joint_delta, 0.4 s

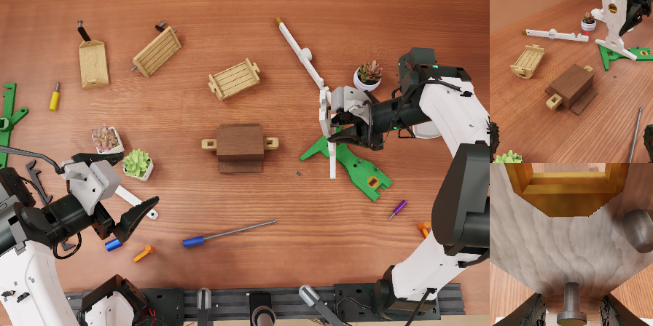R joints -5 108 73 -59 -47 -89, 331 -161 106, 3 74 -67, 99 -11 -9, 34. L joints 34 55 48 -74 65 80, 203 201 236, 56 -71 -41, -79 -62 -1, 91. Camera 27 19 880, 30 0 -95, -3 -100 -1

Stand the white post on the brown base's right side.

R558573429653356507466
